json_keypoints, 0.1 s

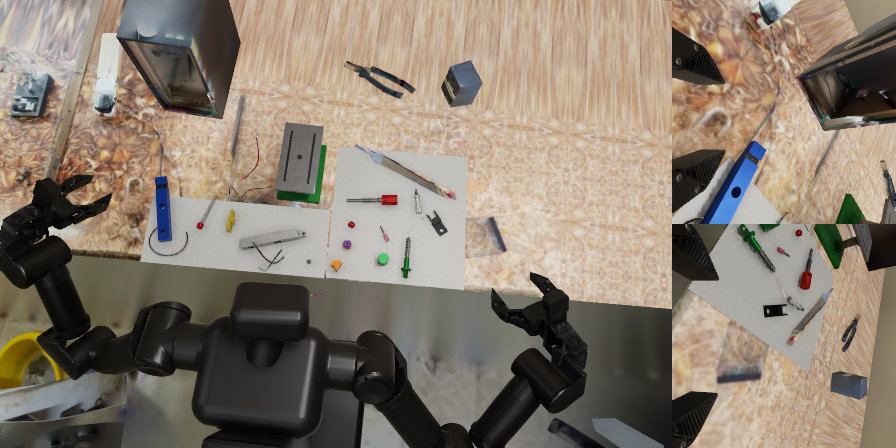R 265 -553 135, 71 40 -58, 49 -87 0, 103. L 374 534 135, 70 -35 -63, -55 -82 -16, 65. Camera -20 -146 1445, 28 3 -96, 13 -99 0
{"right": {"points": [179.9, -600.4, 204.6, 235.0, -499.0, 134.9, 295.1, -606.4, 134.8]}, "left": {"points": [290.6, 575.5, 210.3, 350.7, 498.9, 128.1, 398.0, 568.7, 142.0]}}

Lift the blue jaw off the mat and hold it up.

{"left": {"points": [287.9, 557.5, 208.6, 347.1, 494.3, 117.2, 392.7, 551.2, 139.1]}}
